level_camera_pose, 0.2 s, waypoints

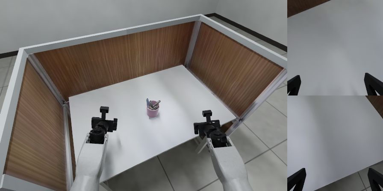R 348 741 432, 9 62 78, 98 -17 3, 89. L -222 717 446, -6 60 80, 99 13 -2, 89. Base. Camera 879, -1 75 66, 100 1 0
R587685358509562578598483503089 L444679361494560580599513498089 B500500500

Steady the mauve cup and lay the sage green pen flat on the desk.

B514486519
